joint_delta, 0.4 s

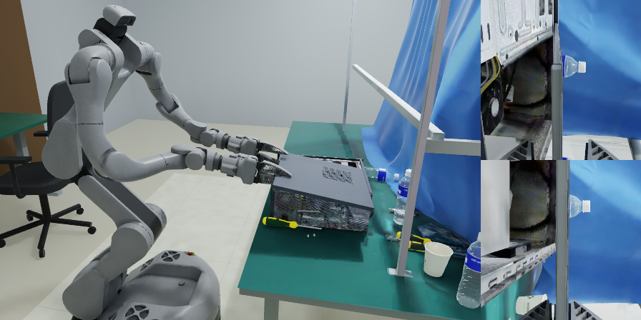R joints -44 -18 -57 -102 -75 -59 8, 622 -54 199, 99 -3 -15, 15 0 99, 12. L joints 58 47 37 -118 -127 -29 -4, 598 122 205, 95 -28 -13, 14 0 99, 39. Base. Camera 655 -1268 703, -15 93 -34, 99 16 0

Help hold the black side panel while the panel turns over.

R499502502502497502502496 L482488507514501505510480 B500500500
